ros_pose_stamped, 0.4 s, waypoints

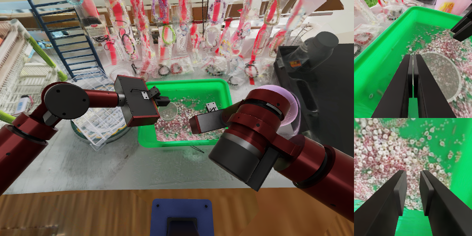R 491 -66 33, 30 9 -95, 26 -97 0, 17. L 559 84 55, 34 -72 -60, -91 -42 0, 1. Camera 305 37 479, 41 1 -91, 1 -100 0
right_pose: {position: {x: 0.4910, y: -0.0664, z: 0.0332}, orientation: {x: -0.979, y: -0.130, z: -0.156, w: 0.023}}
right_gripper: {position: 0.0174}
left_pose: {position: {x: 0.5593, y: 0.0836, z: 0.0548}, orientation: {x: 0.756, y: -0.481, z: 0.375, w: 0.239}}
left_gripper: {position: 0.0012}

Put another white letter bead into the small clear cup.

right_pose: {position: {x: 0.4896, y: -0.0665, z: 0.0210}, orientation: {x: -0.979, y: -0.131, z: -0.154, w: 0.022}}
right_gripper: {position: 0.0181}
left_pose: {position: {x: 0.5593, y: 0.0838, z: 0.0546}, orientation: {x: 0.756, y: -0.481, z: 0.375, w: 0.239}}
left_gripper: {position: 0.0000}
